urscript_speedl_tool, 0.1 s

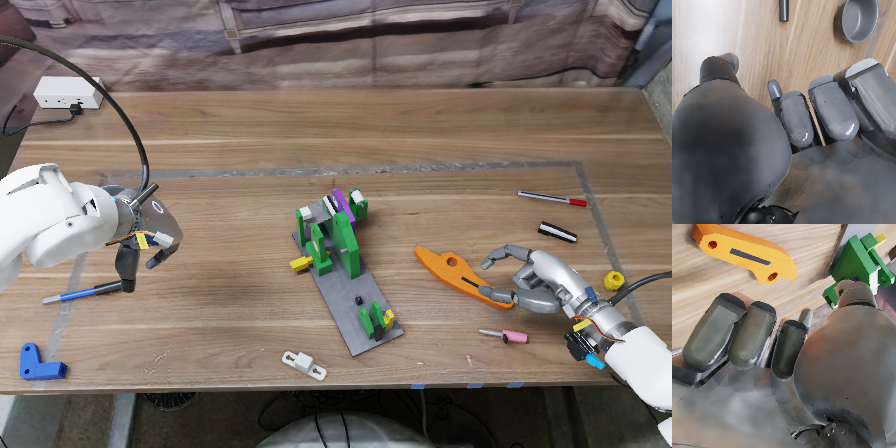R 248 766 419, -82 55 17, -28 -11 -95, 35, tips -44 -139 236, -43 -187 237, -14 -141 137, 7 -140 130, 21 -146 122. L -295 687 386, -58 81 -10, 28 31 91, 40, tips -62 146 220, -62 195 220, -25 149 131, -6 151 126, 10 156 118. Camera 877, 0 82 57, 100 0 0

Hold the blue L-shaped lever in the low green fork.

speedl(in_tool([0.067, 0.014, -0.043, 0.03, 0.42, -0.06]), a=5) # right
rq_move(163) # right
set_thumb([0.000, 0.000, 0.000]) # right
set_index([0.000, 0.000, 0.000]) # right
set_middle([0.000, 0.000, 0.000]) # right
set_ring([0.000, 0.000, 0.000]) # right
set_little([0.000, 0.000, 0.000]) # right
speedl(in_tool([0.039, -0.058, 0.127, 0.14, -0.18, -0.18]), a=5) # left
rq_move(143) # left
set_thumb([0.000, 0.000, 0.000]) # left
set_index([0.000, 0.000, 0.000]) # left
set_middle([0.000, 0.000, 0.000]) # left
set_ring([0.000, 0.000, 0.000]) # left
set_little([0.000, 0.000, 0.000]) # left
